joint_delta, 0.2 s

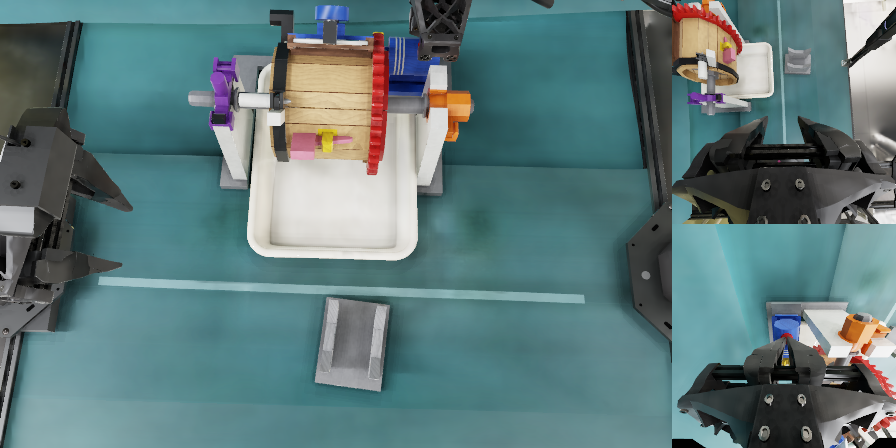R joints -37 22 -10 0 77 143, 277 -97 138, 0 0 -100, -100 1 0, 0. L joints -10 -44 41 6 58 -9, -23 219 253, 0 -58 -82, -100 4 -2, 51. Camera -176 0 785, 30 2 -95, 3 -100 -1

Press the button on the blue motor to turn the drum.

L500500500500500500501
